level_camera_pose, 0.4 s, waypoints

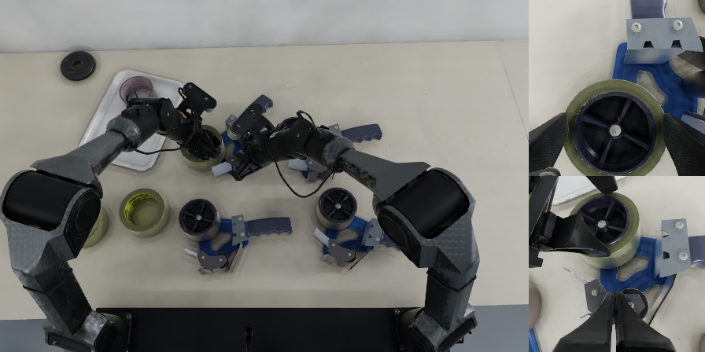R -56 768 368, -56 79 25, 59 17 79, 2. L -154 782 416, 23 93 28, 75 1 -66, 85. Camera 850, -1 93 38, 100 1 0
R486692342444579525559517579002 L462696354523593528575501434085

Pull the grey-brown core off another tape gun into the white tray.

R499685343443579521559522578002 L462690354523593528576501434086
